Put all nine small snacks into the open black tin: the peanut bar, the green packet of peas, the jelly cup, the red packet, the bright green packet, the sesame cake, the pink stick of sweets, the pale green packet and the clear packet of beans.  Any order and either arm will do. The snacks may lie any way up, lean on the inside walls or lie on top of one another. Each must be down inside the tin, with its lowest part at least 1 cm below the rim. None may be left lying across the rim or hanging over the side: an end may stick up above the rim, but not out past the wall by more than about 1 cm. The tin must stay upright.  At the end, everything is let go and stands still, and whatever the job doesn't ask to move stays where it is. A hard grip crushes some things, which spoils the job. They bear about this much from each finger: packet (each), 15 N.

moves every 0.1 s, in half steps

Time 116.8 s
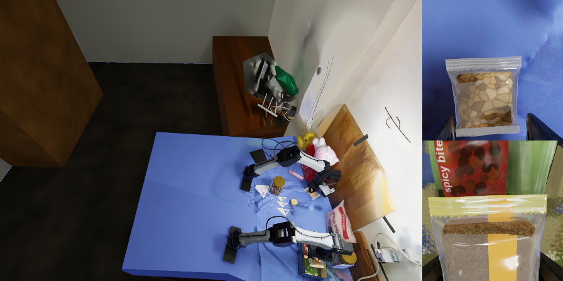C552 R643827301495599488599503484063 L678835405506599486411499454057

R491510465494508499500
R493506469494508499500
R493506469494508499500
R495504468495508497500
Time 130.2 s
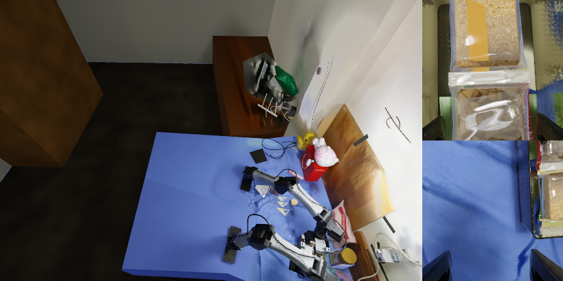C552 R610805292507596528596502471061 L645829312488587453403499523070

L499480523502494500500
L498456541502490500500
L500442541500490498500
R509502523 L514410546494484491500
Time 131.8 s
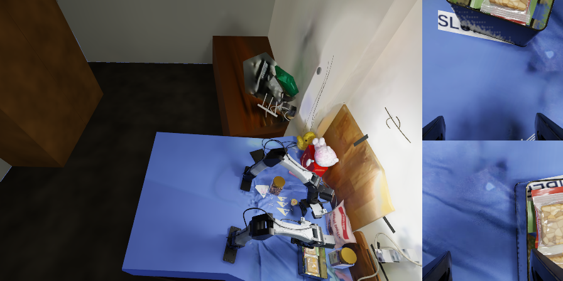C552 R621810323504597524596503473061 L648813357507588454401502487070

R515500570 L503472591501474496500
R519502570498504498500 L502472589501476496500
R523506571 L505472591501476494500
R527508570496504499500 L503474591501476494500
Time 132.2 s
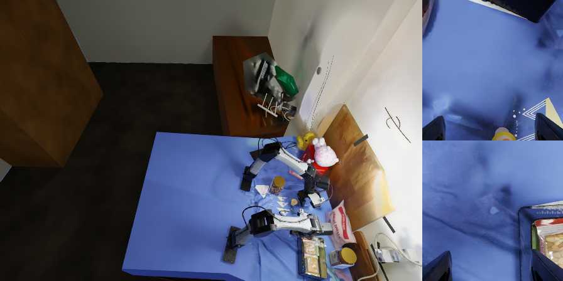C552 R622811333503597523596503473061 L649811370513588455403502476070

R531504569495504497500 L502476589501476494500
R533502571497504496500 L504476589503478493500
R533500571497504496500 L504476589503478493500
R533502571497504496500 L504478589503480493500
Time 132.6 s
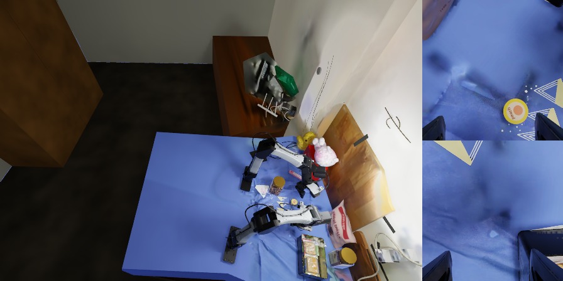C552 R626813344502598521596504473061 L651808384521588457407504463070

R532504573497504496500 L499482590505480493500
R530504575497504496500 L495484591505482495500
R530504573499504496500 L492486590505482495500
R530504573499504496500 L490490590505482495500
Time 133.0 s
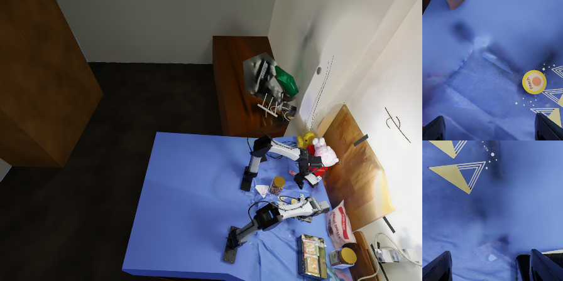C552 R630815356502598519596504472061 L652807401528588461413506450070

R530504573497504496500 L488496588505484495500
R528506574497504496500 L486498587503484495500
R526508574 L481508584503484495500
R524510573 L478514578503484493500
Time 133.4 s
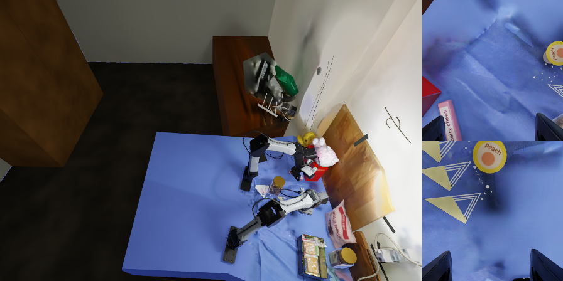C552 R635817367503598518596502472061 L651808417534588467420508440070

R523512571498504498500 L478516572502484491500
R521518569 L481524567502484491500
R521524569 L483532565502484491500
R518528568498502498500 L483540563503484493500
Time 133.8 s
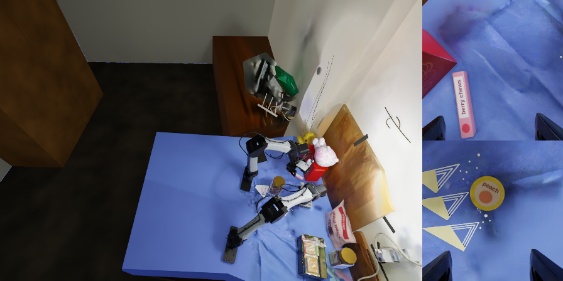C552 R639820377503599517596502471061 L649814430541587473428513432070

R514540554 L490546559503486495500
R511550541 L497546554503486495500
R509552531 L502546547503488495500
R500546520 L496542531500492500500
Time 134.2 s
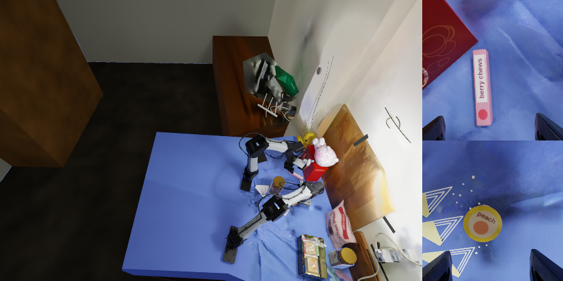C552 R641826383505598517596500470061 L650820439547585478435518426070

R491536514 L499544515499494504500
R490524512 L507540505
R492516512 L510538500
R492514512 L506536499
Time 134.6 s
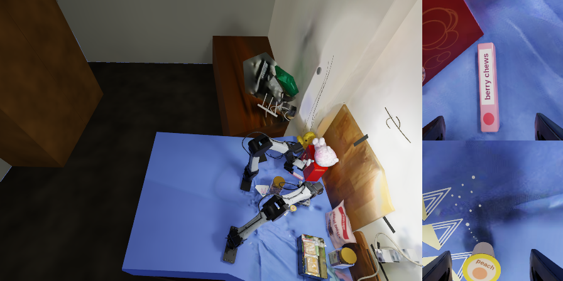C552 R641829383504599516595501470061 L652826441548586480436518425070

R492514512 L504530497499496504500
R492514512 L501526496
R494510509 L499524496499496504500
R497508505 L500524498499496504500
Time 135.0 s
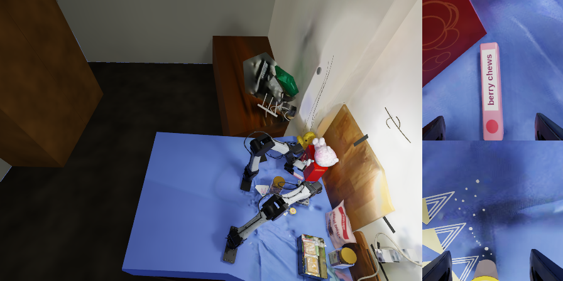C552 R640830384504599516596501471061 L654830442548585480436518425070

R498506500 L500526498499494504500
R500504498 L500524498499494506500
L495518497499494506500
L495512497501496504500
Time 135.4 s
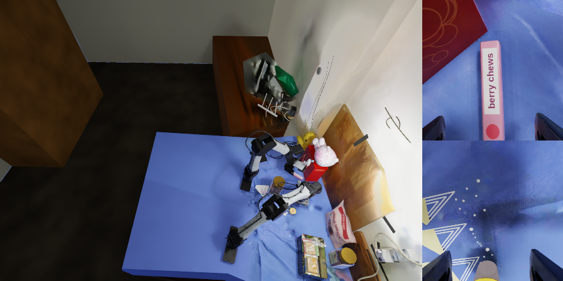C552 R640830384503599515596501470061 L654832442548585480437517424070

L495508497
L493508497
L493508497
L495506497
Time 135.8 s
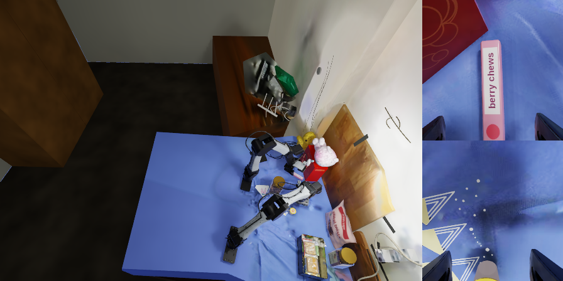C552 R640830384503599515596501470061 L654832442548585480437518424070

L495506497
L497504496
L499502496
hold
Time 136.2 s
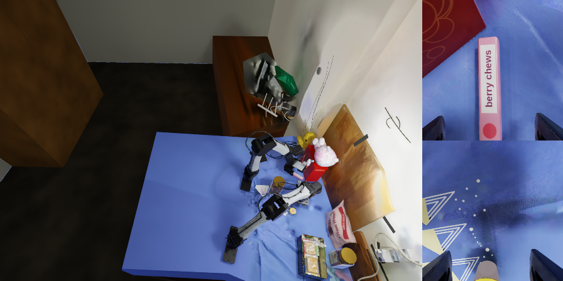C552 R640830384503599515596501470061 L654833442547586481438517423070

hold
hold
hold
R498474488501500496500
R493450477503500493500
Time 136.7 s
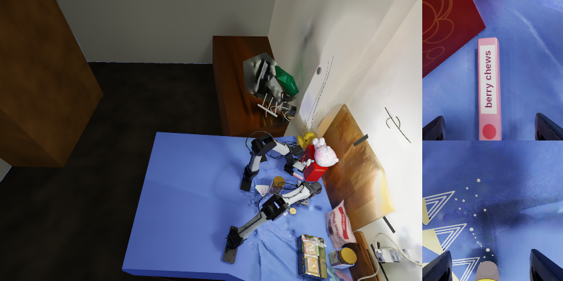C552 R640831384503599515596502470061 L654833442547586481438517423070

R485434458503500493500
R484410444506498489500
R482412426506498489500
R479430421504498491500
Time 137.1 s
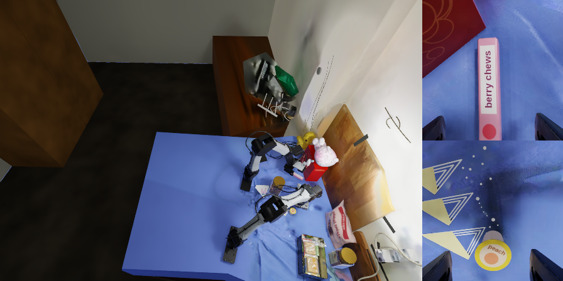C552 R636826377502599514595503470061 L654833442547586481438517423070

R480454435503496495500
R490482463503496495500
R498496488503494495500
R498498498505496493500
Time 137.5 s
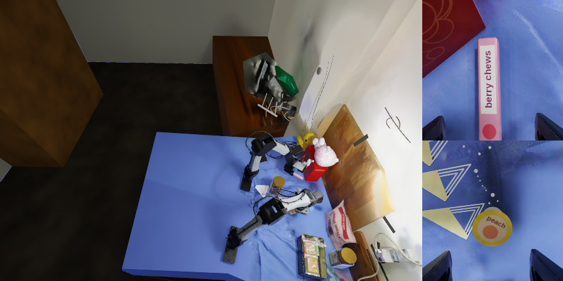C552 R633827369501599514595503469061 L654833442547586481438517423070

R500496500505496493500
R498494500503496495500
R500488502505496495500
R500490502505498495500
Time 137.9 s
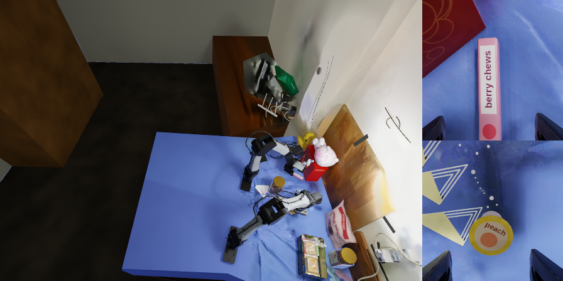C552 R633831369502599514595503470061 L654833442547586481438517423070

R498494502
R498494502
R498490502
R498486502
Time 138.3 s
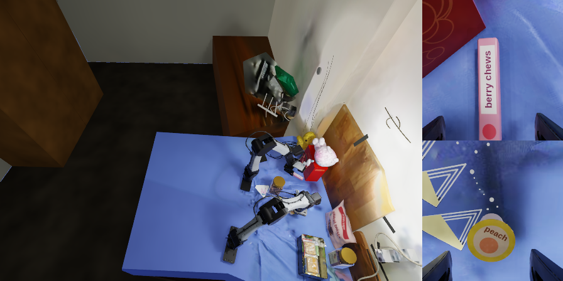C552 R633833369502599514595502470061 L654833442547586481438517423070

R498482502
R501482504
R501482504
R501482504
R500482502
R500482502
R500482502
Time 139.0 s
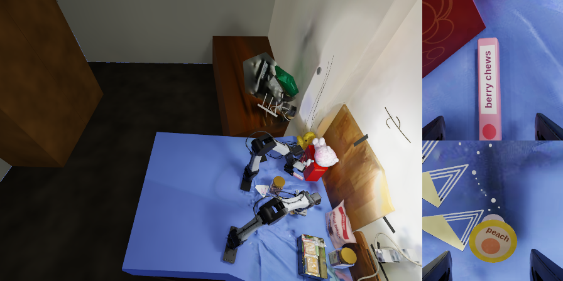C552 R633832370502599515595503470061 L654833442547586481438517423070

R502484502
R502488500
R500496500
hold
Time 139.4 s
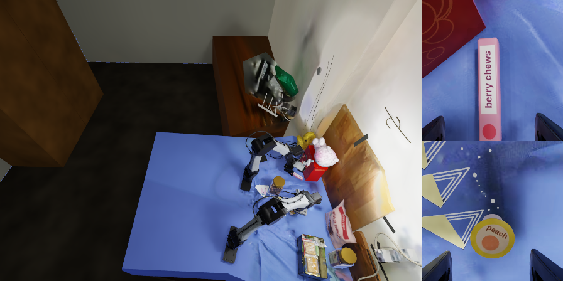C552 R633831370503599516596502471061 L654833442547586481438517423070

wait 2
R502514502
R503526504
R501532504
R497536505
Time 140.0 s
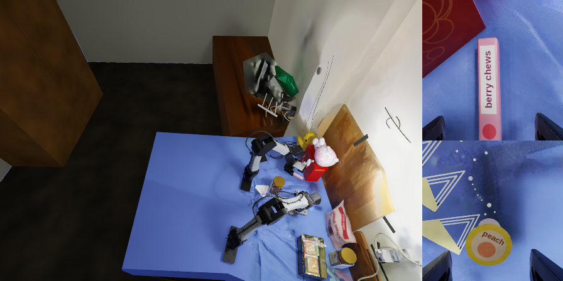C552 R634832370505598517596500471061 L654833442547586481438517423070

R497536505497498505500
R495536505497498505500
R495540505497500507500
R495542503495500507500
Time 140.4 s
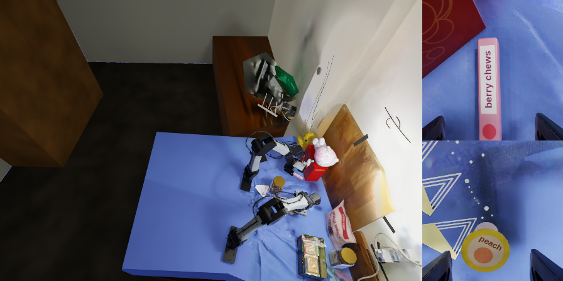C552 R635833371507598517596499471061 L654833442547586481438517423070

R494544501495500507500
R496548499496500509500
R491546498494500509500
R492544500494500509500
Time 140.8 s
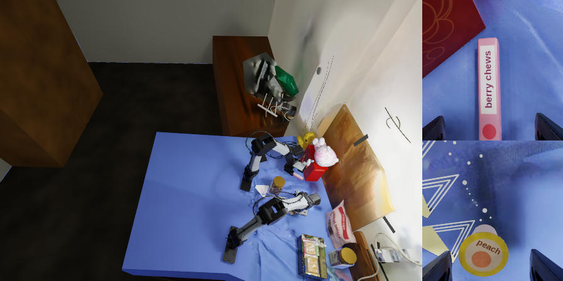C552 R635834371507598517596498471061 L654833442547586481438517423070

R492540500496500509500
R493540497496500509500
R492540500496500509500
R492540500496500509500
R492534500495500507500
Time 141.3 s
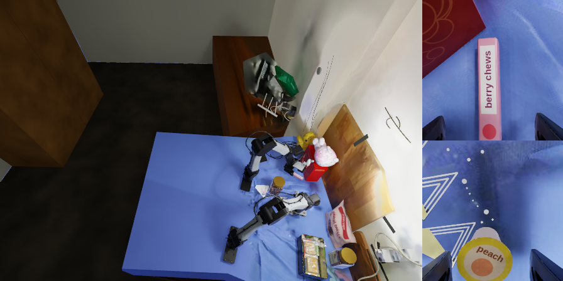C552 R635838370505599516596500471061 L654833442547586481438517423070

R496520499
R500506500
hold
hold
R500500502498500500495
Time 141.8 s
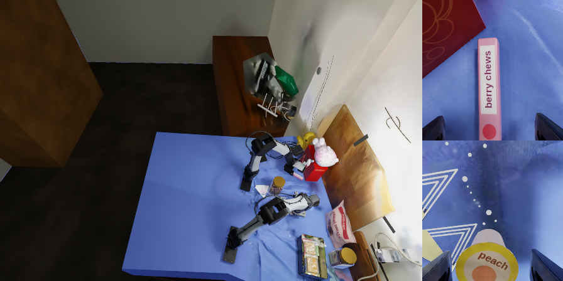C552 R634839370503599516596501471061 L654833442547586481438517423070

R500500502498500500495
R502498502500500500494
R502496500500502500494
R504494499500502498494
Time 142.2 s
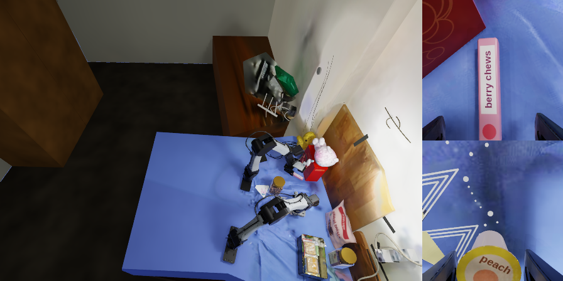C552 R634840370503599515596502471051 L654833442547586481438517423070

R504494499500502498494
R504494501500500500494
R502494502502500500494
R505494503502500498494
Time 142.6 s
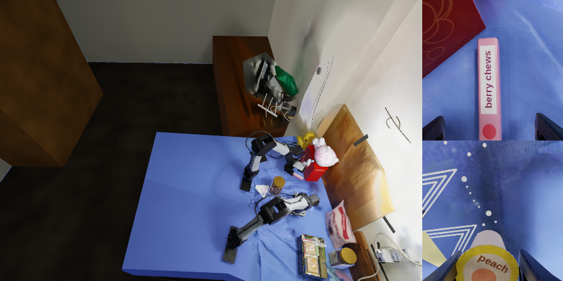C552 R634840370503599515596501471043 L654833442547586481438517423070

R502496502502500500494
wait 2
R502496502
R502496502
R516458501504502491500
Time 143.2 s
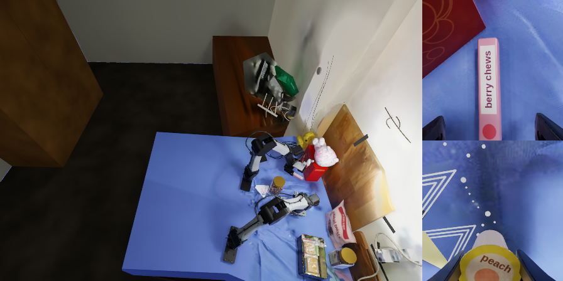C552 R635839370503599515596501471039 L654833442547586481438517423070

R533418501507504484500
R537386484509508484500
R536364466509512484500
R529370445507516486500
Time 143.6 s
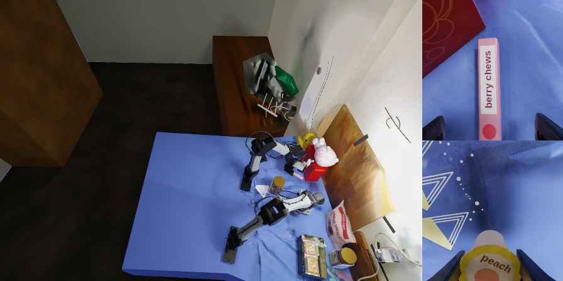C552 R638827368506599516595500468039 L654833442547586481438517423070

R528382437507516484500
R519404435505514487500
R510418430504512489500
R507426425504510491500
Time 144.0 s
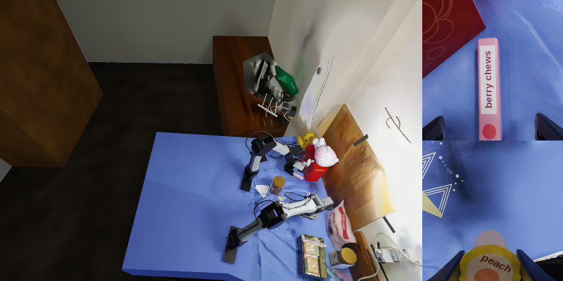C552 R641816358509598516592498460039 L654833442547586481438517423070

R506426421504508489500
R503434418504508489500
R499442416502508491500
R497448419501508494500
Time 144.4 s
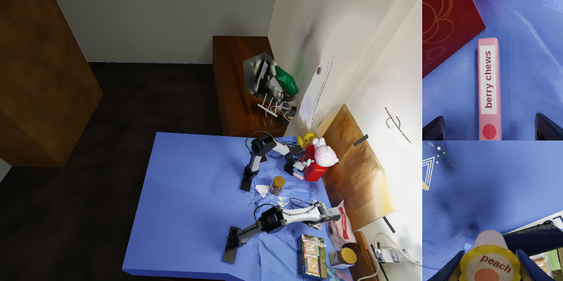C552 R641810343509598516588499452039 L654833442547586481438517423070

R497464417501508496500
R497478417501508496500
R492488416502508498500
R489500417500506500500
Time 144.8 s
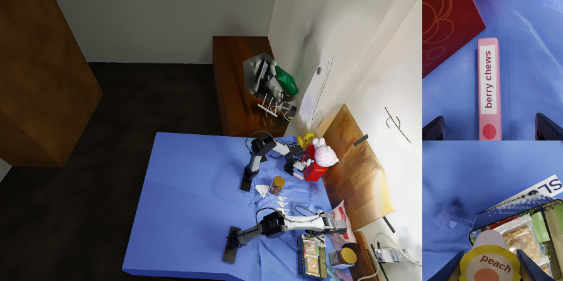C552 R642809329510598515584500445039 L654833442547586481438517423070

R487512419500506502500
R483522422501506504500
R488532423500508502500
R494538422500508502500
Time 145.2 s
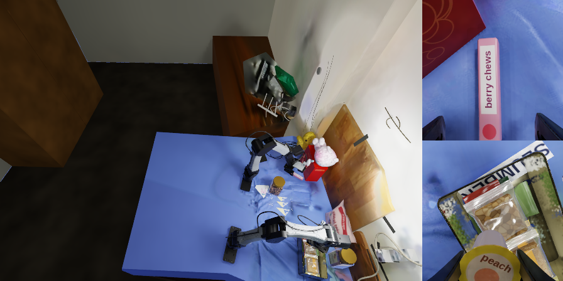C552 R641812315510599514579500439039 L654833442547586481438517423070

R492540424500508502500
R495544429501506504500
R493550440501506506500
R494550450502504508500
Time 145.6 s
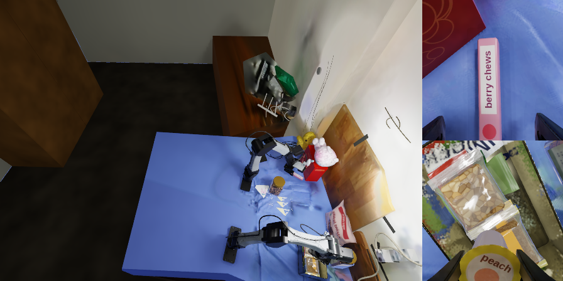C552 R642816304512598513575499434039 L654833442547586481438517423070

R491538469501500506500
R492532473501500506500
R495528475
R496530472501502504500
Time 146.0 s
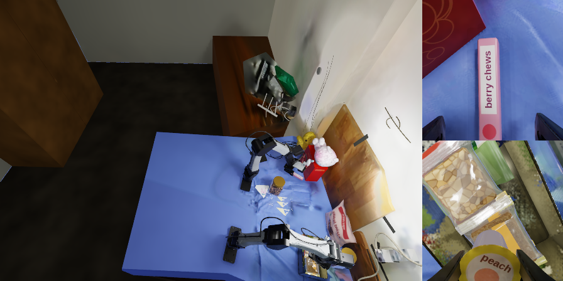C552 R642819300510599513574501433039 L654833442547586481438517423070

R497528474
R499522476
R497522478
R497524478500500502500
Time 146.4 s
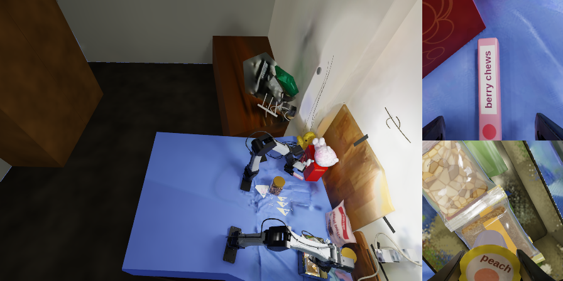C552 R642821297510599513573501432039 L654833442547586481438517423070

R499522476
R498516482
R497514486
R498512492
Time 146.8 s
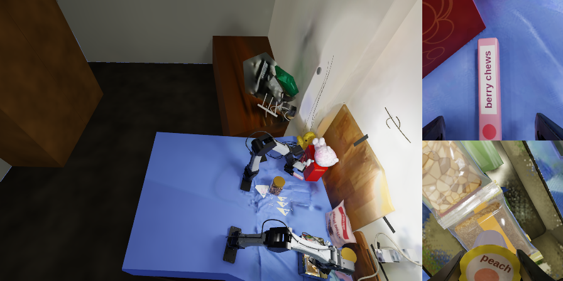C552 R642822296510599513573501432039 L654833442547586481438517423070

R498510492
R498512492
R498512492
R497512495
R495510497
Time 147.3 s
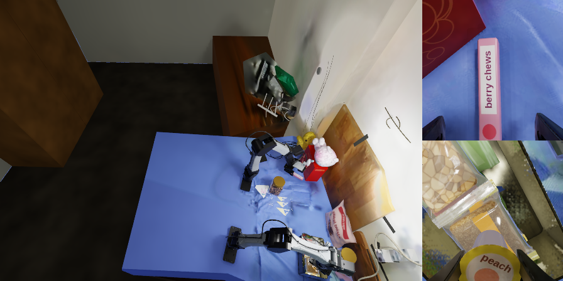C552 R642822295511599512573500432039 L654833442547586481438517423070

R496508501
R496506501
R496504501
R496504501
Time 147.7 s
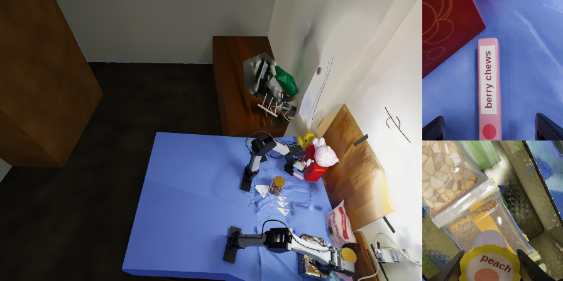C552 R642823294510599512574501432039 L654833442547586481438517423070

hold
hold
hold
hold
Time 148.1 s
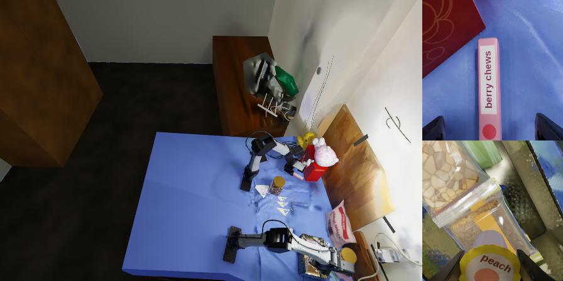C552 R641823295510599513574501432039 L654833442547586481438517423070

R500500500500502500519 L518490500501500496472
R500500500500502500519 L538482498500498492472
R500500500500502500509 L536502495501498496487
L519530492
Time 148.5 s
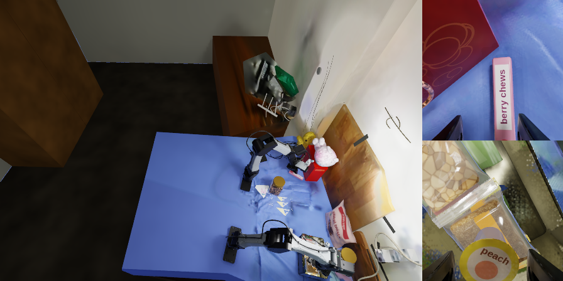C552 R642824295510599513574501432057 L659831441552584481438521425043

L502550491498496509500
L495550495498494511500
L487550495499494513500
L483548495499494513500
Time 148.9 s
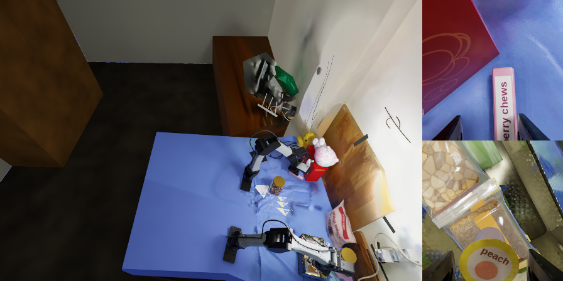C552 R641824295510599513574501432057 L662835440552583480438521425043

L481546498499494513500
L477548499499494515500
L475546499501494514500
L477544499501494512500
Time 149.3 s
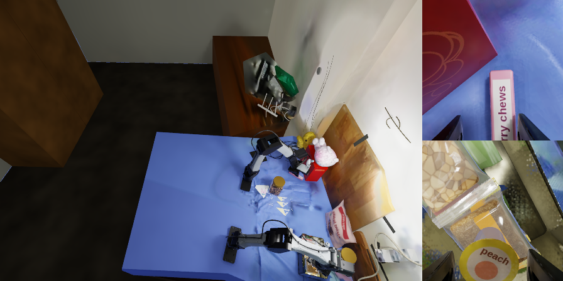C552 R641824295510599513573501432057 L663837439551584480438519424043

L480544502501494512500
L478540505501494512500
L477536505501494512500
L478530505502494510500
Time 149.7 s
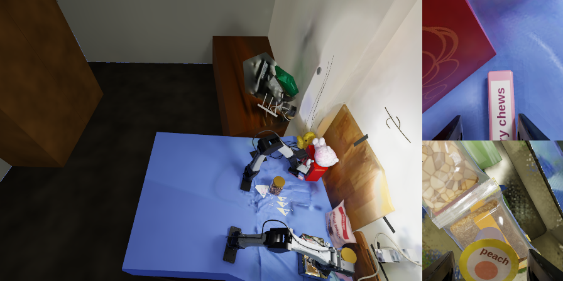C552 R642824295510599513573501432057 L663839439550584480437519424043

L478528505502494510500
L478530503502494510500
L480526502502496510500
L488516502501496506500
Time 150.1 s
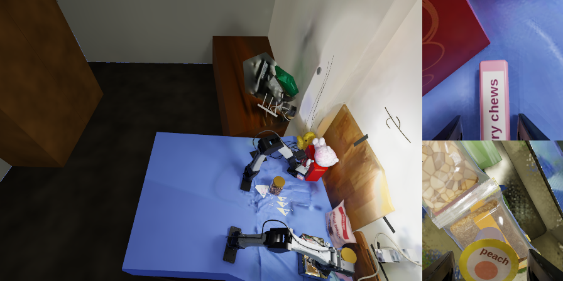C552 R642824295510599513573501432057 L661842439548586481438517423043

L494506501
L496502501
hold
hold
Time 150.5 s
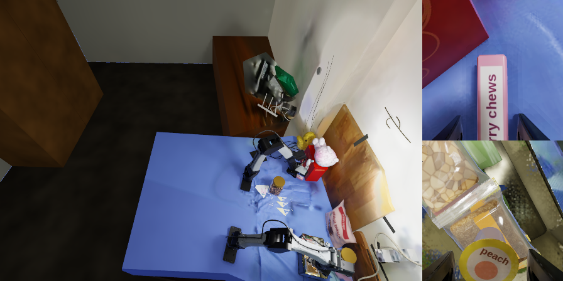C552 R642824295510599513573501432057 L660843439547587482439517423043

hold
R485478497502508500500 L502498500500502500495
R470460494504516499500 L502498500500502500495
R455444491505528495500 L502498500500502498494
R449426492504536489500 L502498500500502498494
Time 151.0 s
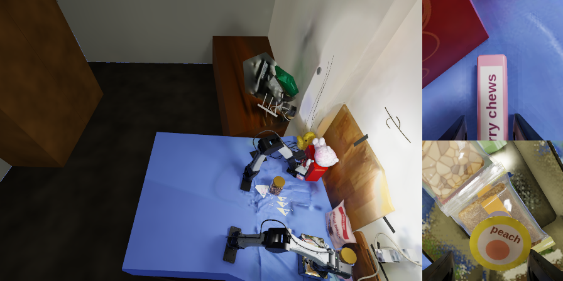C552 R636822293509599514567504426057 L660843439547587482439517423036

R444426497503540487500 L502498500500502500494
R445438499503542487500 L502498500500502500494
R445452499504542489500 L502498500500500500494
R446458497504544491500 L502498500500500498494
